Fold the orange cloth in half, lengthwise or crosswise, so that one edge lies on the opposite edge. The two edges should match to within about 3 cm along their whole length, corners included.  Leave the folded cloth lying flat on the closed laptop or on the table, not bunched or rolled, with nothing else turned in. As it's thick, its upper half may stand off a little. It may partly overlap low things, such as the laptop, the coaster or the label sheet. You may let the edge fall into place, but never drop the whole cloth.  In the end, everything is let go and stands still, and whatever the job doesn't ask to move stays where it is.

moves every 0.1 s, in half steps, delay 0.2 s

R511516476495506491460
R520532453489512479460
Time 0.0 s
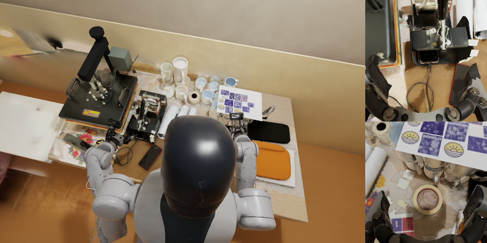C565 R581753367496557582600499505121e581750242 L429752351525559577595499469121e432738230

R512532452488508481460
R512532450488508483466
R521536445489510479478
R514534452490508483490
R514534452488508481500
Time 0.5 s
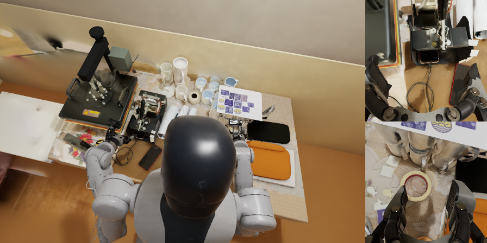C565 R586760356514562577598483496062e581748234 L429752351525559577595499469121e432738230

R517536445487510477500
R512532452488508483500
R512534452488508483500
R518532451490510481500
R512534452488508483500
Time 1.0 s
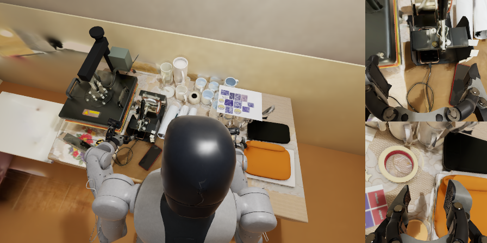C565 R592768344532565569593465490056e581746225 L429752351525559577595499469121e432738230

R504520471493504491500
R503516477495504493500
R509516477495506491500
R505520477493504493500
R504516481495504495500
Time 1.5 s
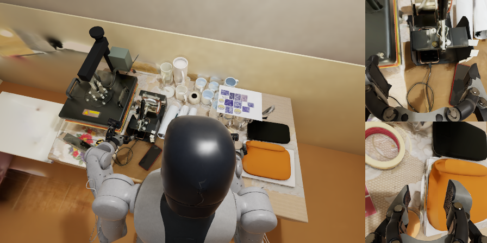C565 R595773336545565562587453486056e580743219 L429752351525559577595499469121e432738230

R504512483495502495500e480496488
R502510486495502495500e478498489
R504510485498504496500
R502510488498504496500
R502510488498502496500
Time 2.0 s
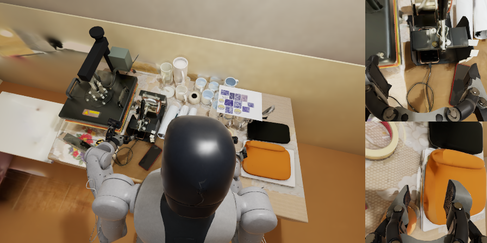C565 R597776331551564558584447485056e578742217 L429752351525559577595499469121e432738230

R501508492
R499504496
hold
hold
hold
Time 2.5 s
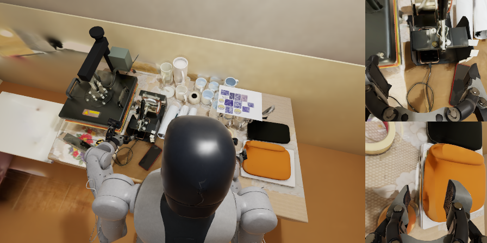C565 R597778330552564556583446485056e577742217 L429752351525559577595499469121e432738230

R512520498492504499500
R524540497486510498500
R520526501490508499500
R516522502492506499500
R518526502490508499500e472512520
R518528502490508499500e466512520
R510516501494506501500
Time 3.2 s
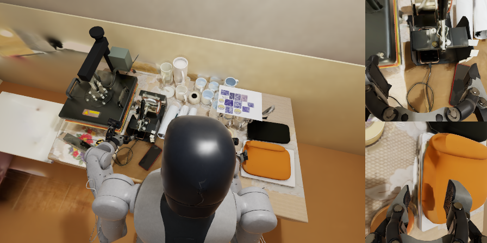C565 R602786329556569546581443487056e576744221 L429752351525559577595499469121e432738230

R510514499
R510514501
R510514499e484500498
R510512499e481498496
R506514497
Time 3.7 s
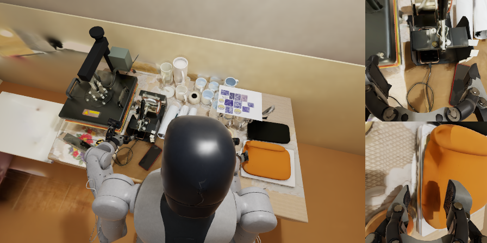C565 R605790329557570543580442486056e572746223 L429752351525559577595499469121e432738230

R508514497
R506510497
R504504498
hold
hold
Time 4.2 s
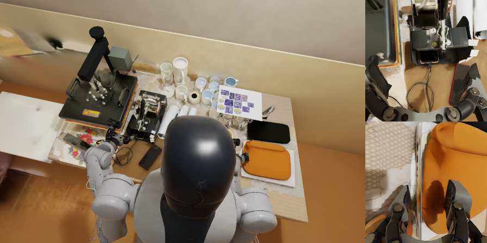C565 R606792329557570543581443486056e570746222 L429752351525559577595499469121e432738230

hold
hold
hold
hold
hold
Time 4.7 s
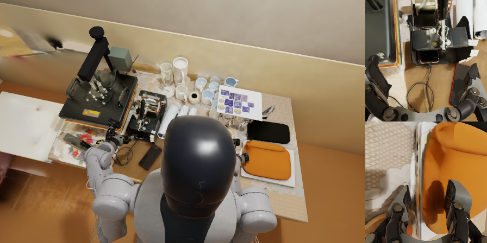C565 R606792329557570543581443486056e570746222 L429752351525559577595499469121e432738230

R502500500500500500460
R502500500500500500460
R500500500500500500460
R496502501500500500476
R496504501500500500490
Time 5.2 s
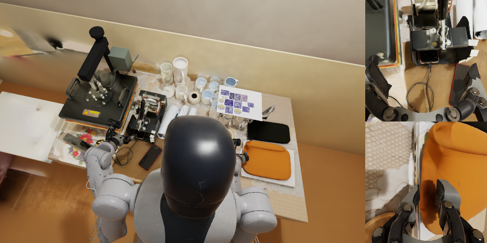C565 R607792329558570543580442485011e571746222 L429752351525559577595499469121e432738230

R496502501500500500491
R498502500500500502491
hold
hold
hold
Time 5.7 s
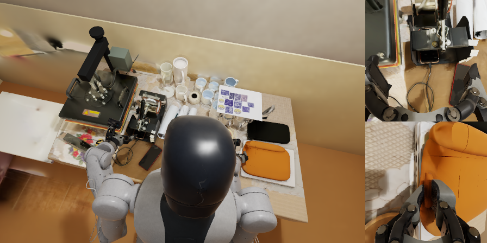C565 R606792329557570543581443485010e570745222 L429752351525559577595499469121e432738230

hold
R498482498504500516491
R498466498508500531491
R514450496512502533491
R528444496512502531492
R537440493512500531492
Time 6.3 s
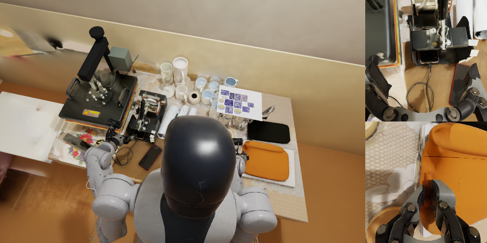C565 R605788329542578546590460484010e571745221 L429752351525559577595499469121e432738230

R547438492514502530492
R559438490516502530492
R567440491516502530492
R577444490515504524492
R579452490515504522492
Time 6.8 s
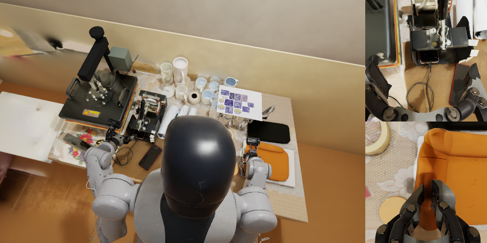C565 R613775326513582556598495483009e575744220 L429752351525559577595499469121e432738230

R563466492512504517492e557488491
R567472491510504513492e566480482
R573476485510502515492
R577478484510504515492
R575484486508504513492e564470484
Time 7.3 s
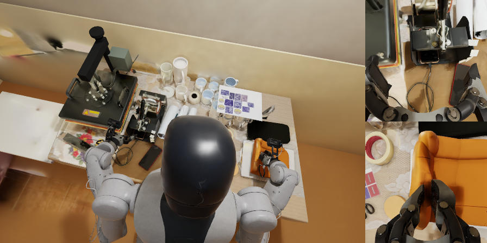C565 R628766324498575566597517483009e587742220 L429752351525559577595499469121e432738230

R577488488507502511492e572462477
R580494482505502509492
R581500484503502508492
R579504486503502508492e558466497
R575502488503502508492e560462494
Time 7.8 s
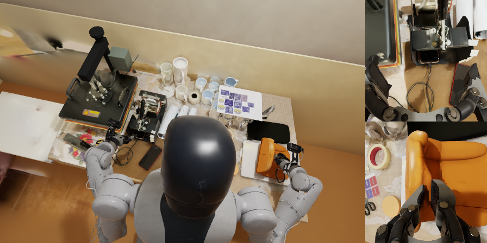C565 R644765321490570570594530483009e599737218 L429752351525559577595499469121e432738230

R575514484
R575520486498500502492
R563518490
R562522492498500502492e546468514
R563530492496500502492e551466518
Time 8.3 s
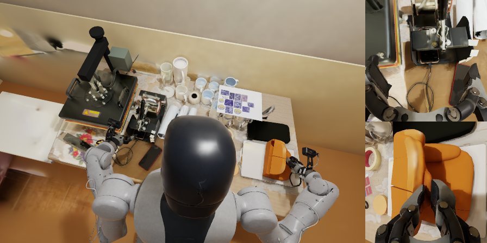C565 R663769317486569571592536483009e611730221 L429752351525559577595499469121e432738230

R551530489494500501492
R539532493494498501492
R536530497
R534526500
R522514501
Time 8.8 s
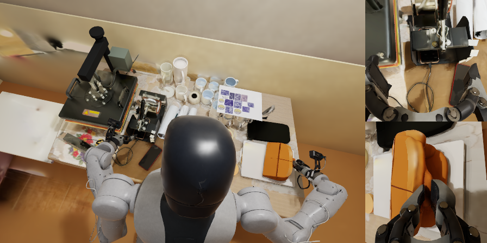C565 R674778315484570570591538483009e619726225 L429752351525559577595499469121e432738230

R512514500
R508518501
R506520501e511492505
R504516501e511490505
R504512498
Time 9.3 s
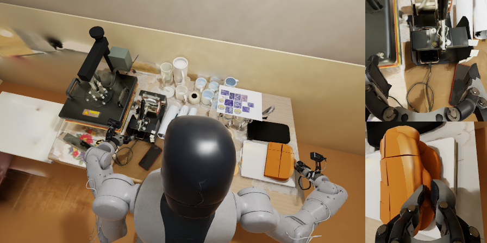C565 R678782315484569570591538483009e621725229 L429752351525559577595499469121e432738230

R502514498
R502516498
R500518498
R500518498
R499514496
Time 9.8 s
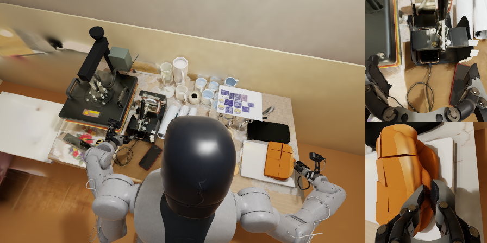C565 R678785315484569571591538483009e622724229 L429752351525559577595499469121e432738230

R498512496e506492499
R498510496e506492497
R499508494494498499492
R499508492494498499492
R499508492
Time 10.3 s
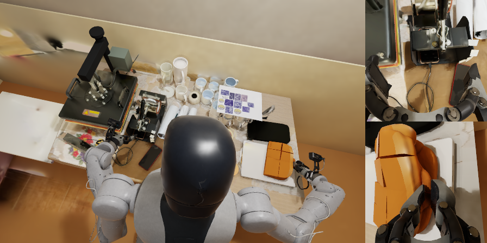C565 R678785316484569571591538483009e623724230 L429752351525559577595499469121e432738230

R499506494
R498506496
R498504496
hold
hold
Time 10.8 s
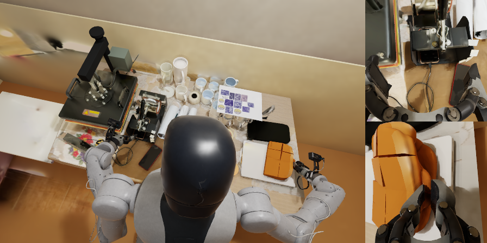C565 R678786315484570569591537483009e623723230 L429752351525559577595499469121e432738230

R506502497500500500520
R514500496500500500520
R524484501502500502533
R534464510504500499521
R537440509504502498526
